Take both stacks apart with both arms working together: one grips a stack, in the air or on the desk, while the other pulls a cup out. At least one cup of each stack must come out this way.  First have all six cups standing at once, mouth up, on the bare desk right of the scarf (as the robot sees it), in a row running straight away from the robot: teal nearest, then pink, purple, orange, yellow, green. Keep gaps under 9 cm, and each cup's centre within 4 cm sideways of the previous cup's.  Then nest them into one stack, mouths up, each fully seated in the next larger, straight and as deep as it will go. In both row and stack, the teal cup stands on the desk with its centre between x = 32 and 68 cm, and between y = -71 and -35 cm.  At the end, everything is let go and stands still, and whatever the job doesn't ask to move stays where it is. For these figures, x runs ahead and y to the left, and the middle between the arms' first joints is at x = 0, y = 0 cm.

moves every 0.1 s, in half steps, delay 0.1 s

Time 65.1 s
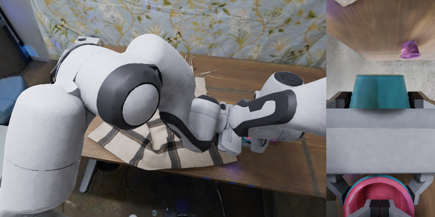C553 R583664348502600502525497597001e566534263 L583667347594526476524500597065e476562315

R500500498500498500505
R500500500500498500505
R500500500500498500505
R502500502500498500505
R502500502500498500540
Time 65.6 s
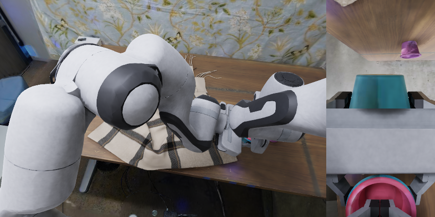C553 R583664347502600502525498597001e566534263 L583667347594526476524500597065e476562315

R502500502500498500540
R502500502500498500537
R500500500500498500532
R500500500500500500531
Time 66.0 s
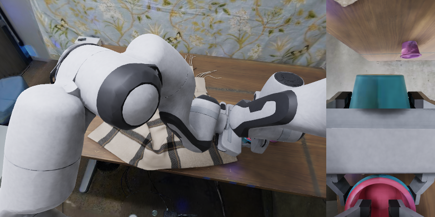C553 R583664347502600502525497597020e566534263 L583667347594526476525500597065e476562315

R500500500500500500531
R502484498500500500531
R501466496500500500531
R501444496500500500531
R501426496500500500531
R502422498500502500531
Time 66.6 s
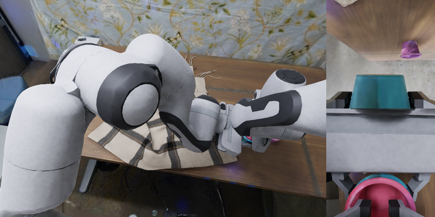C553 R582661347502600502523498597020e566533259 L583667347594526476525500597065e476562315

R502424500500504500531
R504448501500506498531
R506472501500506498531
R506490503500506498531
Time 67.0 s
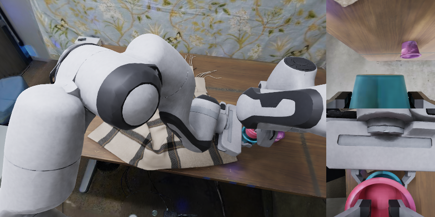C553 R582650346501600502522498598020e567532250 L583667347594526476525500597065e476562315

R506500503500506498531
R506502503500506498531
R506502503500506498531
R506502503500506498531
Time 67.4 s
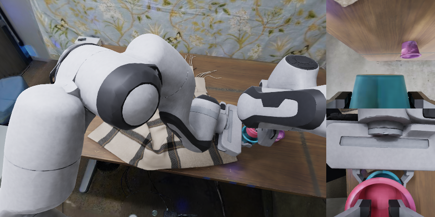C553 R582649346501600502523498597020e567532249 L583667347594526476525500597065e476562315

R505502503500504498531
R501502504500502498531
R499502504500502498531
R499502504500500500531
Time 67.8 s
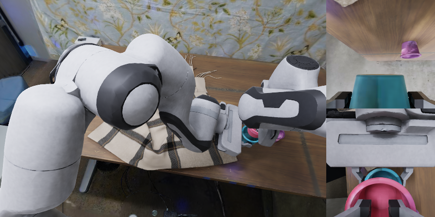C553 R583649346502600502525498597020e567532249 L583667347594526476525500597065e476562315

R499502504500500500531
R501502504500500500531
R501504504500500500531
R501504504500500500531
R501504504500500500531
R501502504500500500531
R501502504500500500531
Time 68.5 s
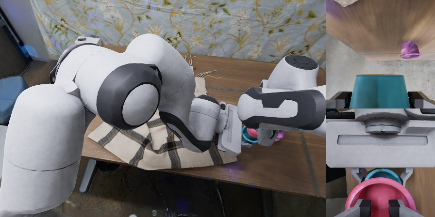C553 R583650346502600502525498597020e567532249 L583667347594526476525500597065e476562315

R500502502500500500531
R500502502500500500531
R500500500500500500531
R500500500500500500531
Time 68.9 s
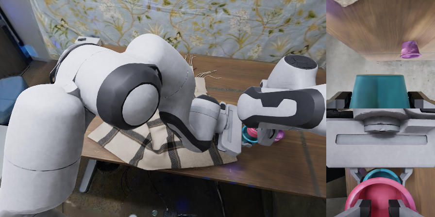C553 R583650347502600502525498597020e567532250 L583667347594526476525500597065e476562315

R500498500500500500531
R500498500500500500531
R514498496500500502531
R529498494500500502531
R553496489500500502531
R574494484498498502531
R586494480498496502531
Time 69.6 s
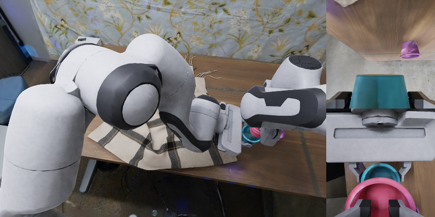C553 R587650346502600502526498596020e567532250 L583667347594526476525500597065e476562315

R592494479498496502531
R590500481496496503531
R589506484496496503531
R588516492496494503531
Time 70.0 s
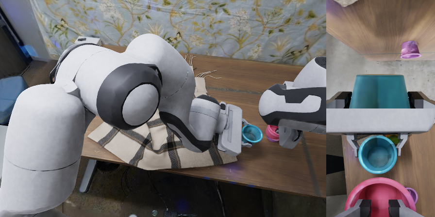C553 R600649344502600502527497596020e569532250 L583667347594526476525500597065e476562315

R584524496497494505531
R575542502497496505531
R566558507497496506531
R544576510499498504531
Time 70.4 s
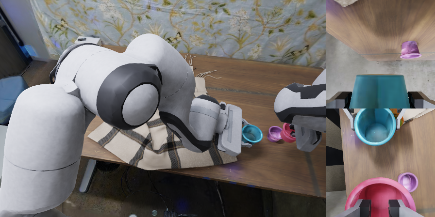C553 R613652342502600501526499597020e571533255 L583667347594526476525500597065e476562315

R525588509499498504531
R511596509501498504531
R505596505501498504531
R501594506500498502531
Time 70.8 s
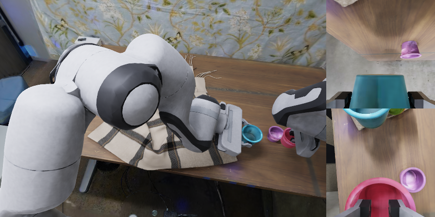C553 R617664342501600500526500597020e572536267 L583667347594526476525500597065e476562315

R501590506502498502531
R503564506502498502531
R505556505502498502531
R505546507503498504531
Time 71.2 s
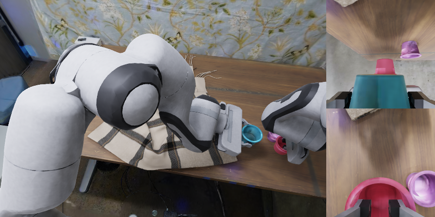C553 R617677342501600499526501597020e573541278 L583667347594526476525500597065e476562315

R505542507505498503531
R505532505505498503531
R505528505502498502531
R505524505502498502531
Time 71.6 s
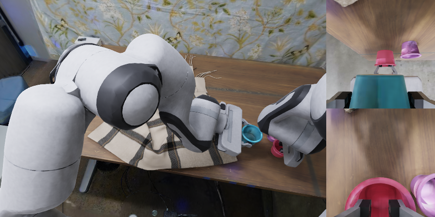C553 R617684342500600499525501597020e574544284 L583667347594526476525500597065e476562315

R503520506504498501531
R503520506504498501531
R505516503504500501531
R505516503502500502531
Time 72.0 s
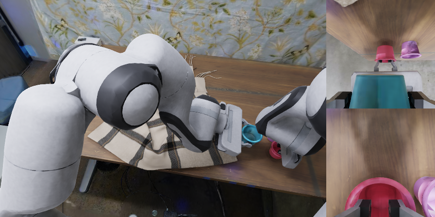C553 R617687343500600499525501597020e575546287 L583667347594526476525500597065e476562315

R505514505502500502531
R505514505504498501531
R505508505504498501531
R505504503504498501531
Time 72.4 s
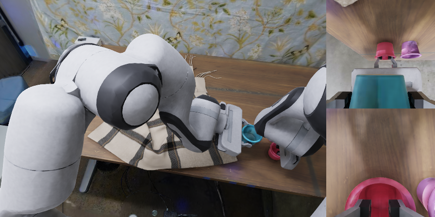C553 R617690343500600498525501597020e576547289 L583667347594526476525500597065e476562315

R506500503504498501531
R505498503504500501531
R505496503504500501531
R505496503504500501531
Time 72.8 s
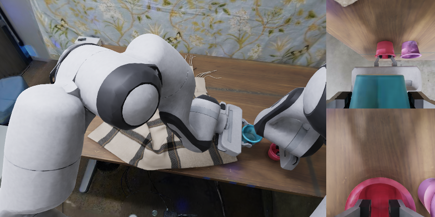C553 R617690343500600499525501597020e576548289 L583667347594526476525500597065e476562315

R505496503502498500531
R502498502502498500531
R500498502500500500531
R500500500500500500531
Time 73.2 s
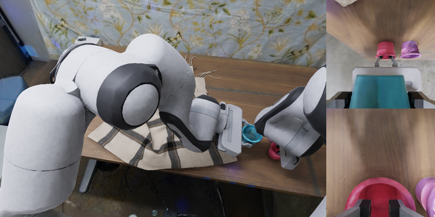C553 R617690343500600500525500597020e576548289 L583667347594526476524500597065e476562315

R500500500500500500531
R500500500500500500531
R500500500500500500480
R500500500500500500480
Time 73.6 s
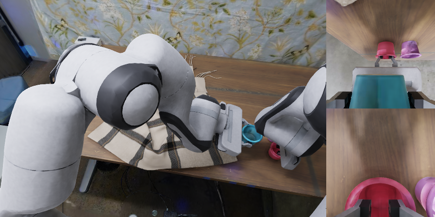C553 R617690343500600500525500597018e576548289 L583667347594526476524500597065e476562315

R500500500500500500484
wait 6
R500472500
R500446500
R488402500
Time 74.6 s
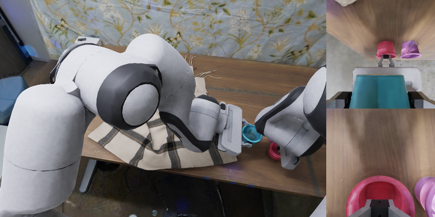C553 R618690344500600501525499597000e576547288 L583667347594526476524500597065e476562315

R472362500
R441342498500500500500
R414336494
R423382480500502500514
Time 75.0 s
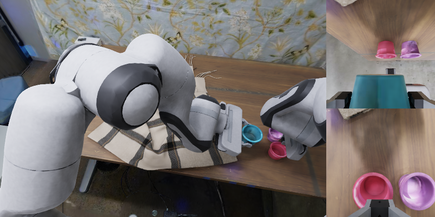C553 R616674347500600501524499597000e573541279 L583667347594526476524500597065e476562315

R416412475500502498508
R416436473497502496507
R410456476
R401466481497502496508
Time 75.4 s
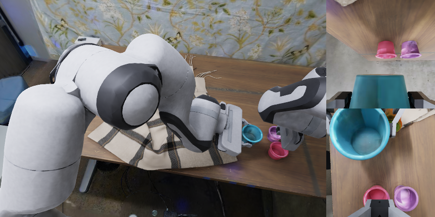C553 R605661348500600502524498597002e570535265 L583667347594526476524500597065e476562315

R397474486497502496505
R401480483
R429486482
R445486479
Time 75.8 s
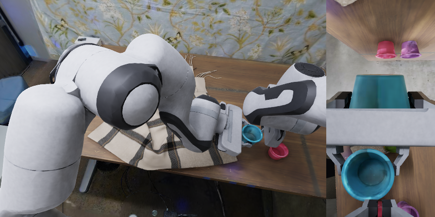C553 R590658350500600502524498597005e567534260 L583667347594526476524500597065e476562315

R453486478497502494500
R469486478499502494500
R479488477499502494500
R489488475
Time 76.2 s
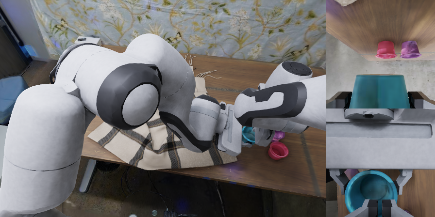C553 R584658350500600502524498597005e566533260 L583667347594526476524500597065e476562315

R494488475
R497502476
R497514476
R497522480
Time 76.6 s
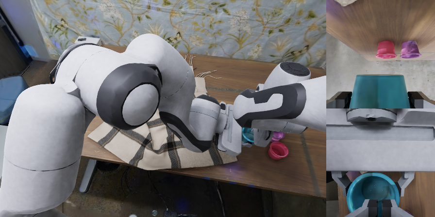C553 R583658350500600502524498597005e566533259 L583667347594526476524500597065e476562315

R498520486
R499522490
R499524494
R501528496
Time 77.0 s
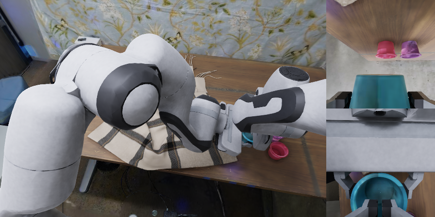C553 R583660348500600502524498597005e566533260 L583667347594526476524500597065e476562315

R502530498
R502532500
R500532500
R500526500
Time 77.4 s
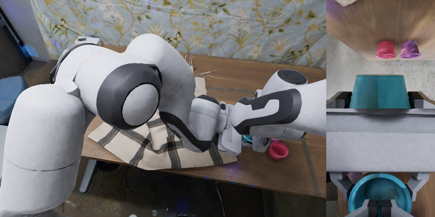C553 R583662348501600502524497597005e566534261 L583667347594526476524500597065e476562315

R498520500
R498514500
R498510500
R498510500
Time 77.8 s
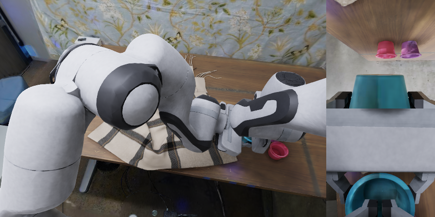C553 R583664347501600502524498597005e566534263 L583667347594526476524500597065e476562315

R498510500
R498510500
R498508500
R498506500
hold
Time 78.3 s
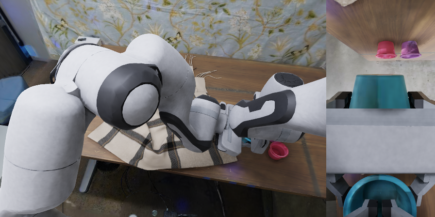C553 R583665348502600502525498597005e566534264 L583667347594526476524500597065e476562315

hold
hold
hold
hold
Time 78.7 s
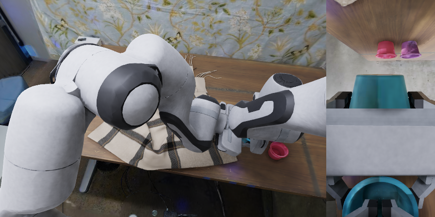C553 R583666347502600502525498597005e566535264 L583667347594526476524500597065e476562315

hold
hold
hold
hold
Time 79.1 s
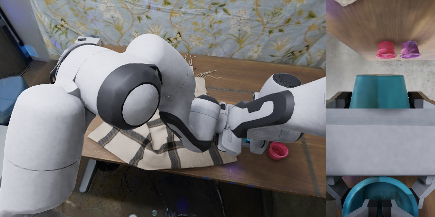C553 R583666348502600502525498597005e566535264 L583667347594526476524500597065e476562315

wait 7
R502498498500500500540
R502498498500500500540
R502498498500500500537
R502498498500500500532
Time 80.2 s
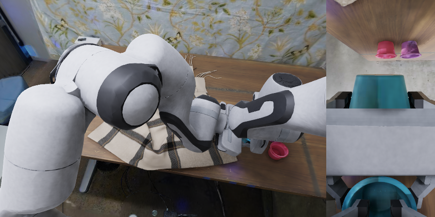C553 R583666348502600502525497597024e566535264 L583667347594526476524500597065e476562315

R502498498500500500532
R502498498500500500531
R502498498500500500531 L500500500500502500514
R502498498500500500531 L500500500500502500513
R500498498500500500531 L500500500500502500510
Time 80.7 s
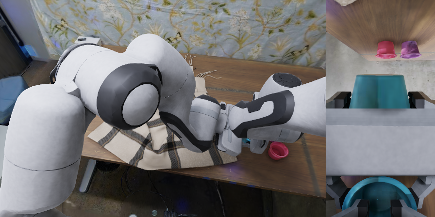C553 R583666348502600502525497597024e566535264 L583667347594526476524500597072e476562315

R500498498500500502531
R498498498500500502531
R498498498498500502531
R515498494498500502531 L484498502501502506500
R535496487498500502531 L471496506502502514500
R558496480498500502531 L447492513506502525500
R575494473498498502531 L428486518507504537500
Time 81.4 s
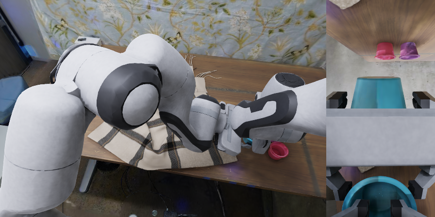C553 R585665347502600502526498597024e566534264 L583668348593528477524499597077e476562315

R580494463498498502531 L428476520510504545500
R574496453499496504531 L434470517511506551500
R565498443499496504531 L447470511513506553500
R555500434499496504531 L458474506514508555500
